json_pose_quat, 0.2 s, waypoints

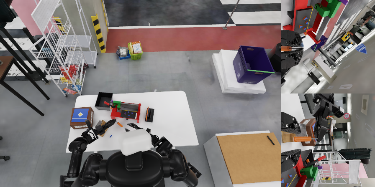R 356 69 204, 52 85 -4, 85 -52 -5, 37. L 406 167 231, 59 -81 -5, -56 -44 70, 5. Camera -113 -26 1424, 55 -2 -84, -4 -100 0
{"right": {"position": [0.356, 0.069, 0.204], "rotation": [0.356, -0.638, -0.335, -0.595], "gripper": 0.037}, "left": {"position": [0.406, 0.167, 0.231], "rotation": [0.523, 0.721, -0.061, 0.450], "gripper": 0.005}}

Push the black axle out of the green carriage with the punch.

{"right": {"position": [0.356, 0.069, 0.202], "rotation": [0.355, -0.640, -0.339, -0.591], "gripper": 0.036}, "left": {"position": [0.409, 0.157, 0.232], "rotation": [0.558, 0.704, -0.062, 0.435], "gripper": 0.000}}
